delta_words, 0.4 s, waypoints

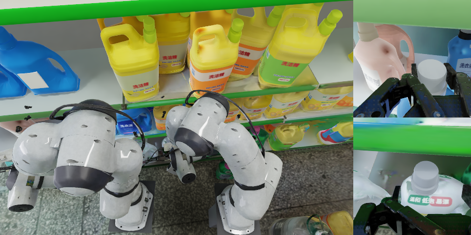R -7 1208 502, -21 62 76, 97 2 25, 88. L -614 873 396, -32 30 90, 94 -1 34, 43. Camera 1138, 1 87 49, 100 -1 0

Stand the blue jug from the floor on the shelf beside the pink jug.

R right 0 close 1 L left 7 down 9 away 79 cw 1 close 40
